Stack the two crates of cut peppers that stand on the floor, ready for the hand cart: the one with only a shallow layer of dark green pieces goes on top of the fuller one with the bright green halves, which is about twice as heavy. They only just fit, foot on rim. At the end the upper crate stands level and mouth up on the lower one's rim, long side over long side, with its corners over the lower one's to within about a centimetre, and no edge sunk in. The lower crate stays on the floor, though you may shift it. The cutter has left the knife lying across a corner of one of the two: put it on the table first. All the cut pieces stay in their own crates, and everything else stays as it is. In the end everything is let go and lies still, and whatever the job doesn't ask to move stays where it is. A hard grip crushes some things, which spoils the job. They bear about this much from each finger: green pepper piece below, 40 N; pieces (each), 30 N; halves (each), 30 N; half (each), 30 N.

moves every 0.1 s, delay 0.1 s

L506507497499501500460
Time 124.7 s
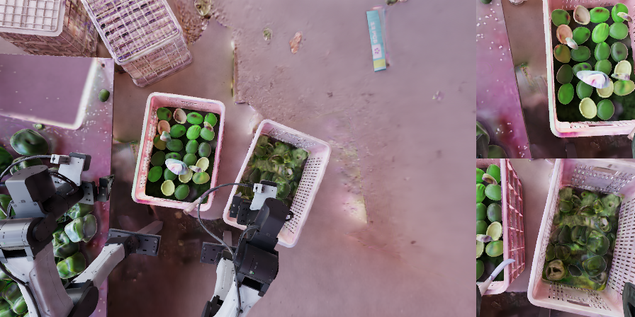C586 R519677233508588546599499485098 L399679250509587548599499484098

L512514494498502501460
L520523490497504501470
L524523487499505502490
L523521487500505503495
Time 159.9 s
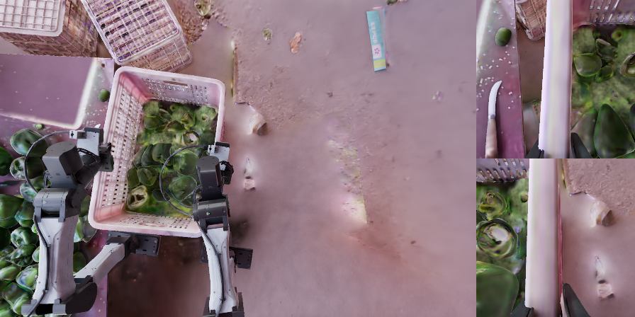C586 R487696265501580560599507490016 L398692274501577564599506491016

R502494526506504489490 L500512534506505491490
R503494526507504489490 L500511534507505491490
R503493525507505489490 L500510534507505491490
R503493525507505489490 L499510534507505491490
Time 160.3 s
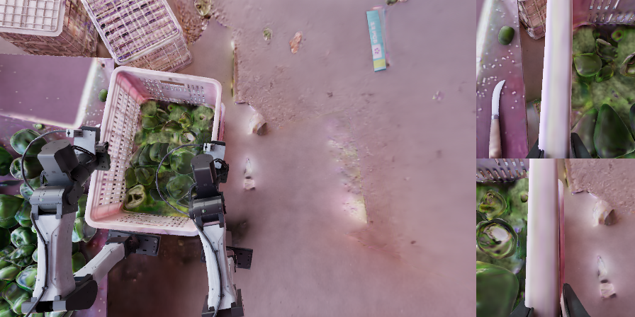C586 R484697266501580560599507490016 L395694275501578563599506491016

R504492526507504489490 L502509534507505491490
R507492525507504489490 L504508533507505491490
R509491524507504489490 L506507532507505491490
R510491524508504489490 L506506532508505491490
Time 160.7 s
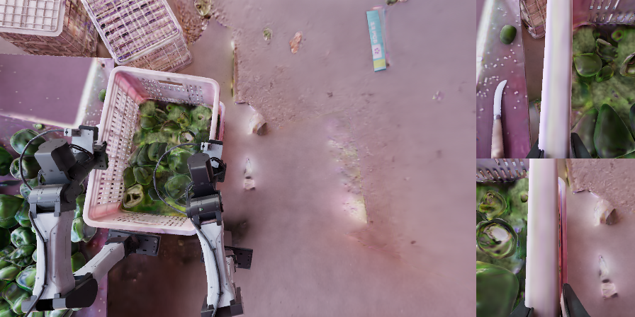C586 R483697266501581559599506490016 L394694275501578563599506491016

R510490524508504489490 L506506532508505491490
R510490524508505489490 L506506532508505491490
R510490522508504489490 L508505530508505491490
R511490517507504490490 L509501525508505492490
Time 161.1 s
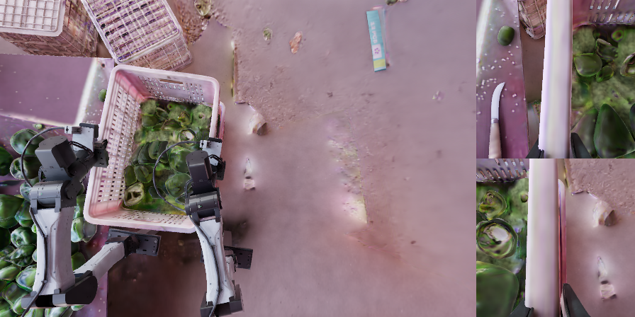C586 R483697268503580559599505489016 L393696278503578563599504490016

R512489512507504491490 L509497518508504493490
R511490509506503493490 L509494512506504494490
R510492506505502494490 L508493509505503496490
R509495505504502495490 L507493507504503497490
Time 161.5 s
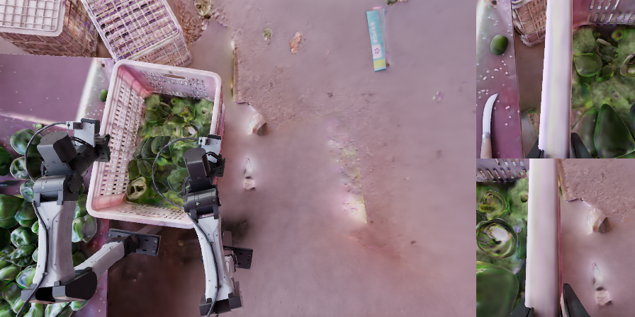C586 R483696271506578562599501488016 L394698282507576565599501489016

R508496504503502495490 L505493505504502497490
R507496504503501496490 L504494505504502497490
R507496504503501496490 L504493504504502498490
R506496504503501496490 L504493504504501498490
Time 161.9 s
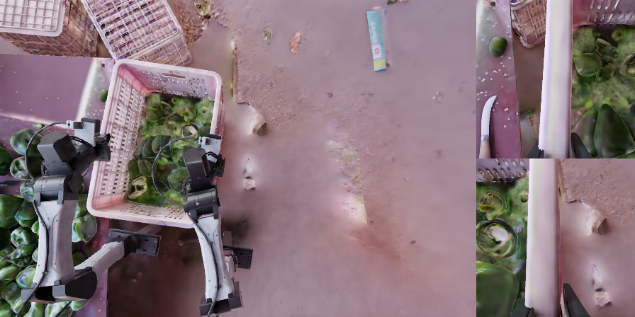C586 R483696271507578562599501488016 L395698282507576565599500488016

R506496504503501496490 L504492504504501498490
R506496504503501497490 L503492504504501499490
R506497503502501497490 L502492504504501499490
R505497503502501497490 L501492504504501499490
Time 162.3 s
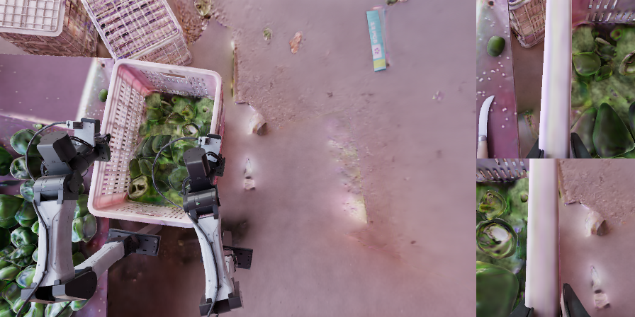C586 R484696271507577563599500488016 L395698282509575565599499488016

R505498502502501498490 L502492504503501500490
R505498502 L501492504503500500490
R505499501 L501492504503500500490
R505499501 L501492504503500500490
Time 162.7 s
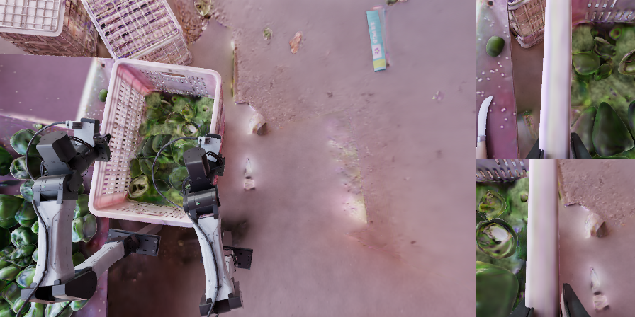C586 R484695272508577564599500489016 L395698283509575565599498488016

R504499501 L501493504503500500490
R504502500 L502496503503500501490
R505506500501501500490 L502499503503500502490
R504509500 L502502502503500502490
R504512499500501501490 L502505502502499503490
R502515497 L501507500501499503490
R502513497 L500505499501499504490
R500514497499501503490 L498505498501499504490
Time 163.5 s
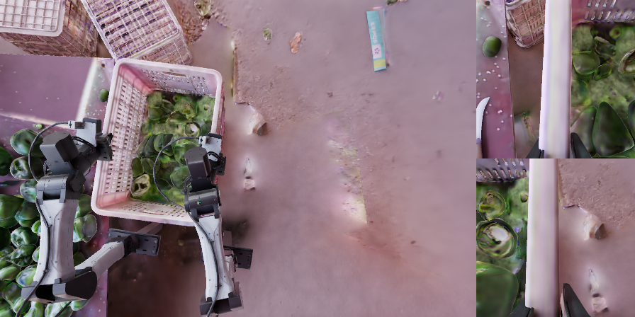C586 R485697272508577564599499488016 L396700283510575565599497488016

R499514497499500504490 L497505498501498504490
R498513497499500504490 L497504499501498505490
R498510498500500504490 L497501499501498505490
R498508498500500504490 L497498499502498505490
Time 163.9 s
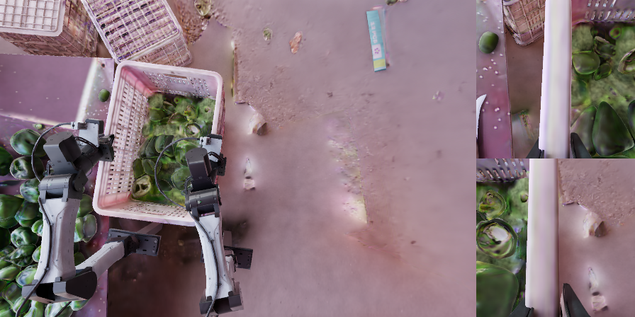C586 R485699272508577563599499488016 L396702283510576565599497488016

R498507498500500504490 L496498499502498504490
R498507498500500504490 L496498499502498504490
R498507497500500504490 L496498499501498504490
R497506497499500504490 L496498498501498504490
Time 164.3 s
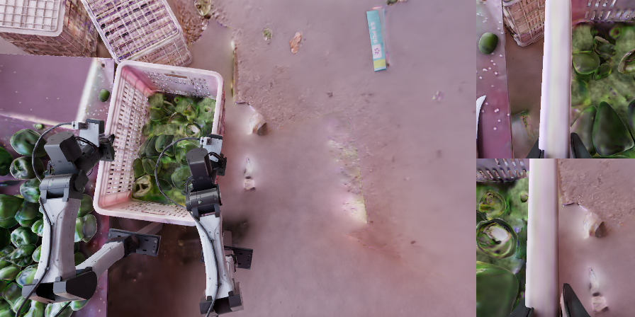C586 R485699272508577563599499488016 L396703283510576565599497488016

R496504498500500503490 L495496499502498504490
R495502499 L495495499502498503490
R496500500 L495494500502498503490
R496498501 L495493501503499503490
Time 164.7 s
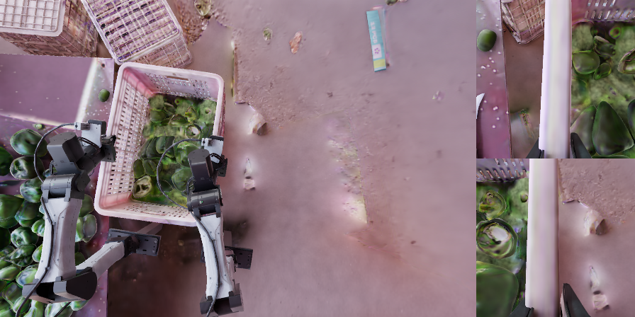C586 R485701271508578563599500488016 L396704282509576564599498488016

R496497501 L496493501503499502490
R497497501 L496494502502499502490
R497498500 L497495502
R498499500 L498497503
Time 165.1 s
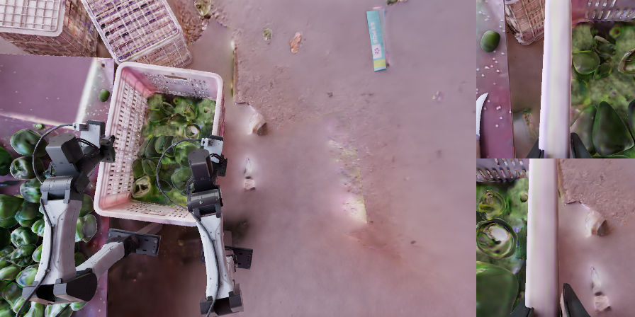C586 R485701271507577563599500489016 L396703282508576565599499488016

R498499500 L498497503
L498497503
R498503500 L498501504
R498506500499501502490 L498503505
R498508501 L498505506501500502490
R498510501 L498508506
R498512501 L498511506
R498514501 L498514506
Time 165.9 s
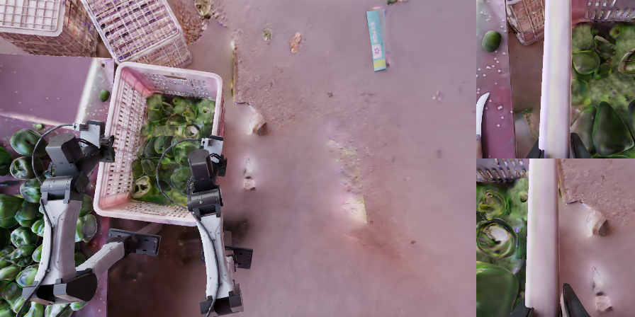C586 R485702271506577563599501489016 L396703282508576565599500489016

R499512501 L499512507
R499508502 L499508507
R499507501 L499507507
R499506501 L499507506
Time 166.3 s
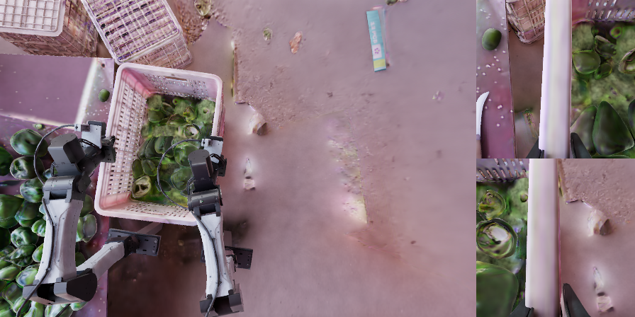C586 R484703271506577563599501489016 L395704282507576565599500489016

R500506501 L499507506
R500506501 L499507506
R500506500 L500507506
R500505500 L500506506
R500505500 L499505506
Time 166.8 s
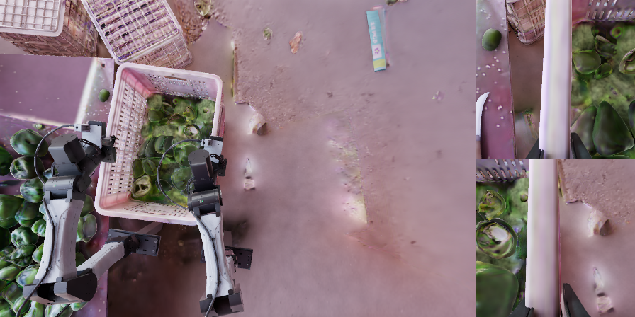C586 R484704271506577564599501489016 L395705282507576565599500489016

R500505500 L500505505
R500505500 L500504505
R500505500 L500503505
R500505500 L500503505
